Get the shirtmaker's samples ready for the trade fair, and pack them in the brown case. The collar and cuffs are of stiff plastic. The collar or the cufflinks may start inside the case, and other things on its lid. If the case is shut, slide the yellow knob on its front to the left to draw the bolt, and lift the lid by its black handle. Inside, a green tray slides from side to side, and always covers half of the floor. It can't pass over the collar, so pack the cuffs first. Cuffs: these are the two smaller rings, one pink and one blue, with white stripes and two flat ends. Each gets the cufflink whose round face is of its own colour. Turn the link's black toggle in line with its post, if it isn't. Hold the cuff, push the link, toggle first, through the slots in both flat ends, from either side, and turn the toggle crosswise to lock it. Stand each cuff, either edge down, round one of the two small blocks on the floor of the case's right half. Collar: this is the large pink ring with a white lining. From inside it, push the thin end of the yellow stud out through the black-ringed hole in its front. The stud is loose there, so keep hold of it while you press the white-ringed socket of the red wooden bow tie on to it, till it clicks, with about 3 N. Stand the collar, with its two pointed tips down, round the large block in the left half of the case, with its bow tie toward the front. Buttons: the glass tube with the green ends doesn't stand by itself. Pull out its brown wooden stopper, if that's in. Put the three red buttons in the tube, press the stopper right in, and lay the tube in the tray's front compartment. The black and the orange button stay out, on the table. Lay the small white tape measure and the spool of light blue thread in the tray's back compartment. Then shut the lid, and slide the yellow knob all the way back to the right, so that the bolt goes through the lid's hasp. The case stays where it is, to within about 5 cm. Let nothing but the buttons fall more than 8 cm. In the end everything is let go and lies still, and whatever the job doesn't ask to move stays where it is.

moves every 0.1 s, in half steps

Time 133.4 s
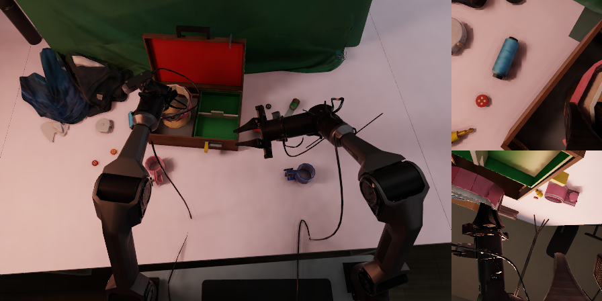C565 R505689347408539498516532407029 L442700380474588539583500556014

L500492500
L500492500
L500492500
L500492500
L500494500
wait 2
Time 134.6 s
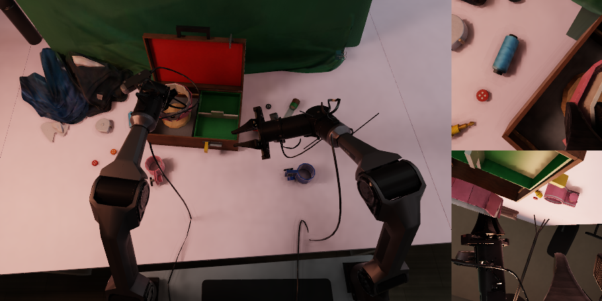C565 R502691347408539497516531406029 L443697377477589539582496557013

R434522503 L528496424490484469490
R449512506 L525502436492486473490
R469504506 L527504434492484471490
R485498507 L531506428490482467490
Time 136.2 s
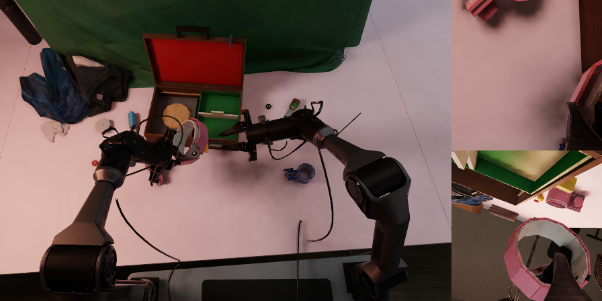C565 R495694347408539498516531406029 L466696334539588526532461586013

R496496502 L550524454491480457490
R496496502 L549526455491480457490
R498498502 L549528457491480457490
L549530461491478457490
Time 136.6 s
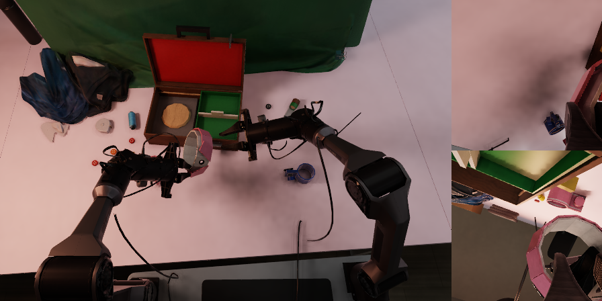C565 R495693348408539498515532406029 L474699326556578527512460591013

L545530467493480461490
L532524478494484471490
L527522484496488476490
L525522486495490480490
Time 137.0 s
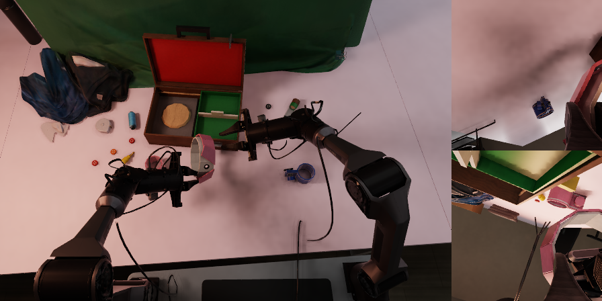C565 R495693348408539498515532407029 L479702323566569531497461592013

L523524484493490481490
L521526486493492483490
L517526485493494485490
L517526485493496487490
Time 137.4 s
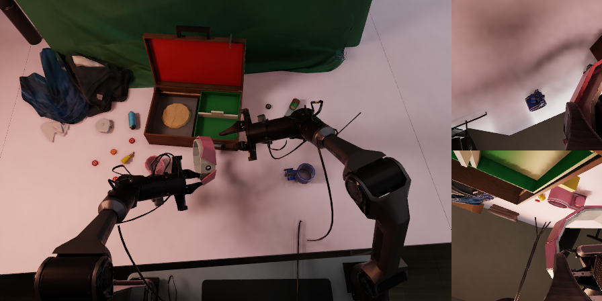C565 R495693348408539498515532407029 L482703322570563535489462592013

L519526485491496487490
L519526485491496487490
L519524485491496489490
L515520485493498491490
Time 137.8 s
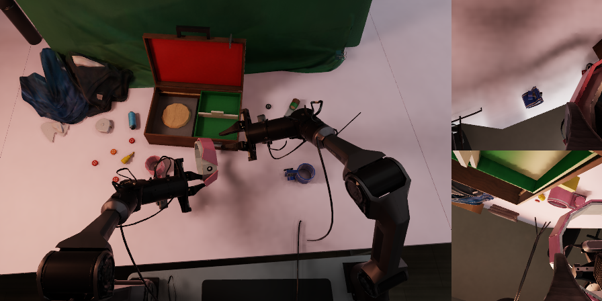C565 R495693348408539498515532407029 L484705321572559536483464592013

L511518487494500496490
L507516486494502498490
L507516486494502498490
L505518486494502498490
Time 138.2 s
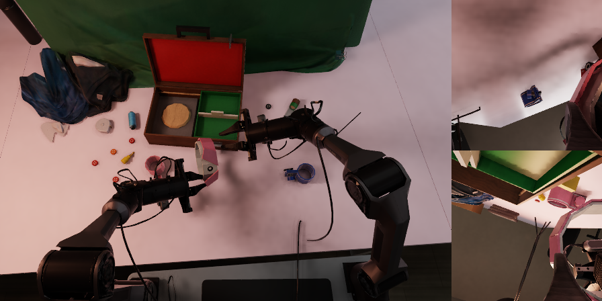C565 R495693348408539498515532407029 L484705321572558537483464592013

L505518486494504500490
L505516486492502499490
L505516486492502497490
L505516486492502497490
L505516486494502500490
L505514486492502497490
L505514486492502497490
L505514486492502497490
L505514486492502497490
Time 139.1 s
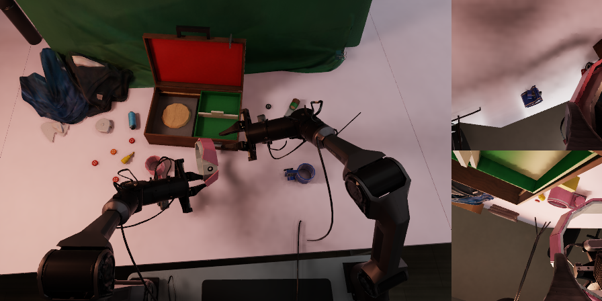C565 R495693348408539498515532407029 L484705321572559537483464592013

L505514486492502497490
L505512486494502498490
L505508490
L504504494
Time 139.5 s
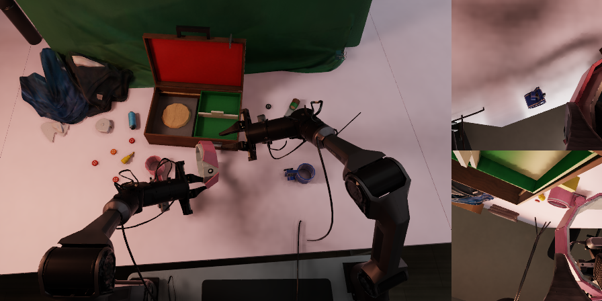C565 R495693348408539498515532407029 L484707320573559535483466593013

L504502496
L504500496
L504500496
L504500498
L504500498
L504500498
L504500498
R484506501500498500500 L502500498
R470512500498498500500 L500500500
R462516499
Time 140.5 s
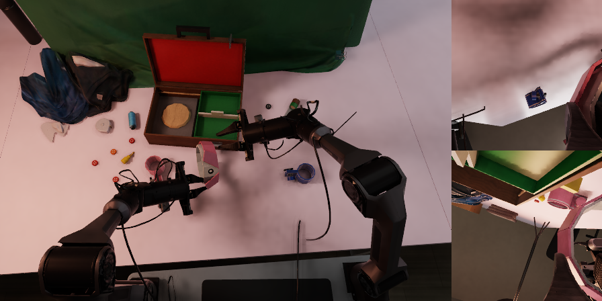C565 R492695348408540497517532407029 L484707320573559534483467593013

R464516499496498500500
R470512502
R476508502
R482506503
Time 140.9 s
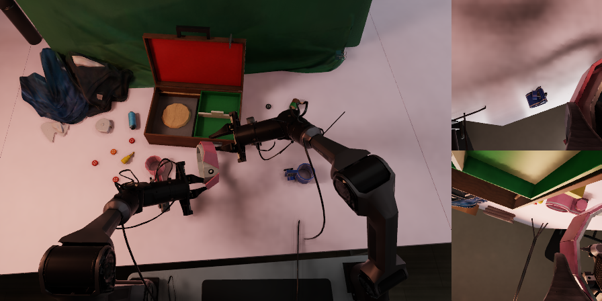C565 R487697347408540496518530406029 L485707320573559534483467593013

R484504503
R484502503
R482502503
R484502501
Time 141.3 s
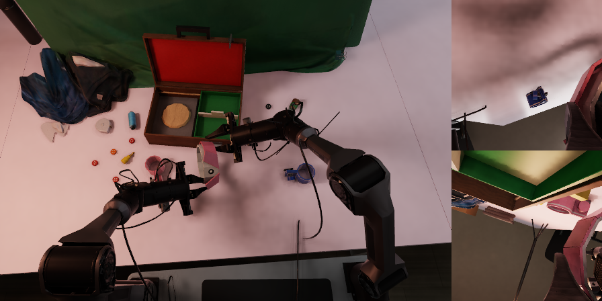C565 R484698348408540496518530406029 L485707320573559534484467593013

R490502501
R496500502
hold
R498496502
R498496502
hold
R500498502500500502492
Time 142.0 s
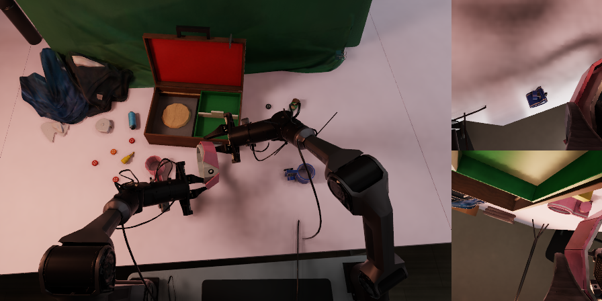C565 R483699348408540496517530406027 L485707320573559534484467593013

R500498502500500502492
R500498500500500500485
R500498500500500500487
R500498500500500500490
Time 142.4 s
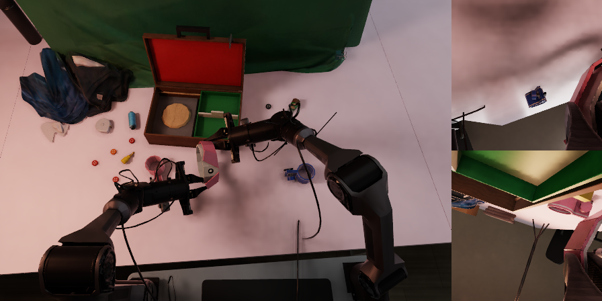C565 R483699348408540496517530406010 L485707320574558534483467593013

R502498500500500500492
R502496498500498502493
R500494498500498502495
R500496496500498502495
R500494496
R500496496
R500496496
R500496496
R500494496
R500494496
R500496496
R500496496
R500494496
R500494496
